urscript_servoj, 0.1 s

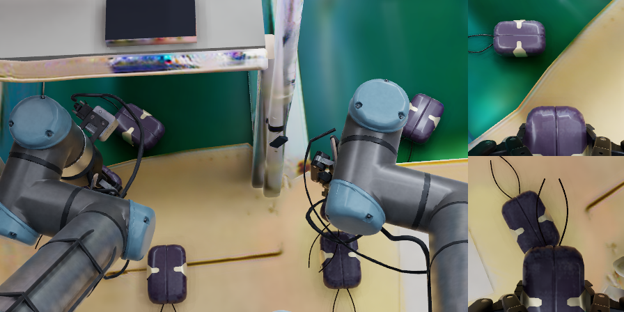R joints 71 -78 116 -129 -90 11, 513 -267 137, 0 0 -100, 50 87 1, 65. L joints 70 -69 114 -144 -93 -159, 574 151 104, 13 -10 -99, -65 -76 0, 65. Camera 47 -52 1257, 44 -3 -90, -6 -100 0
servoj([1.2327, -1.3559, 2.0287, -2.2448, -1.5693, 0.1857]) # right
rq_move(66) # right
servoj([1.2239, -1.2120, 1.9979, -2.5145, -1.6244, -2.7780]) # left
rq_move(66) # left

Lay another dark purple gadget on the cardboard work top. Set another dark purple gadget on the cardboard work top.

servoj([1.4192, -1.4325, 2.1607, -2.2997, -1.5690, -0.1227]) # right
rq_move(109) # right
servoj([1.2204, -1.4110, 2.2857, -2.6471, -1.5419, -3.2064]) # left
rq_move(111) # left
